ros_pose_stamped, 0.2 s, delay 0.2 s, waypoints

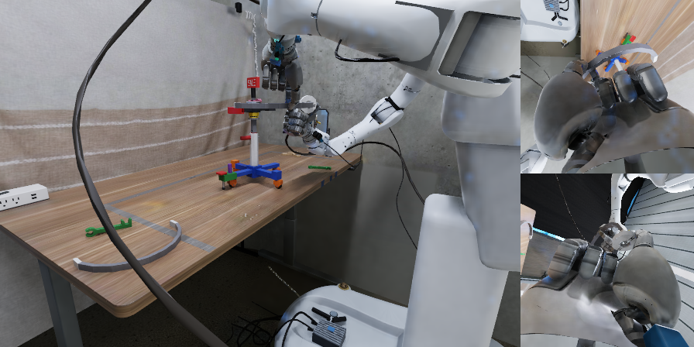R 327 75 294, -70 66 27, -70 -71 -9, 50, tips -55 -133 235, -52 -194 236, -20 -142 134, 1 -143 131, 21 -149 123. L 312 228 298, 6 -8 -100, 77 -62 9, 5, tips -60 157 215, -60 171 215, -32 149 122, -11 151 120, 9 157 112. Camera -16 916 329, 50 -82 -27, -85 -52 0
right_pose: {position: {x: 0.3274, y: 0.0754, z: 0.2938}, orientation: {x: -0.573, y: 0.196, z: 0.725, w: 0.328}}
right_gripper: {position: 0.0500}
right_thumb: {thumb_x: -0.0545, thumb_y: -0.1328, thumb_z: 0.2352}
right_index: {index_x: -0.0515, index_y: -0.1944, index_z: 0.2356}
right_middle: {middle_x: -0.0199, middle_y: -0.1423, middle_z: 0.1342}
right_ring: {ring_x: 0.0012, ring_y: -0.1429, ring_z: 0.1308}
right_little: {little_x: 0.0209, little_y: -0.1487, little_z: 0.1235}
left_pose: {position: {x: 0.3117, y: 0.2282, z: 0.2979}, orientation: {x: 0.901, y: 0.430, z: 0.010, w: 0.048}}
left_gripper: {position: 0.0054}
left_thumb: {thumb_x: -0.0598, thumb_y: 0.1572, thumb_z: 0.2147}
left_index: {index_x: -0.0599, index_y: 0.1710, index_z: 0.2155}
left_middle: {middle_x: -0.0316, middle_y: 0.1488, middle_z: 0.1222}
left_ring: {ring_x: -0.0107, ring_y: 0.1506, ring_z: 0.1197}
left_little: {little_x: 0.0090, little_y: 0.1565, little_z: 0.1124}

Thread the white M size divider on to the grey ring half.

right_pose: {position: {x: 0.3181, y: 0.0843, z: 0.2939}, orientation: {x: -0.569, y: 0.197, z: 0.727, w: 0.331}}
right_gripper: {position: 0.0042}
left_pose: {position: {x: 0.3117, y: 0.2281, z: 0.2980}, orientation: {x: 0.901, y: 0.430, z: 0.010, w: 0.048}}
left_gripper: {position: 0.0000}
left_thumb: {thumb_x: -0.0600, thumb_y: 0.1568, thumb_z: 0.2148}
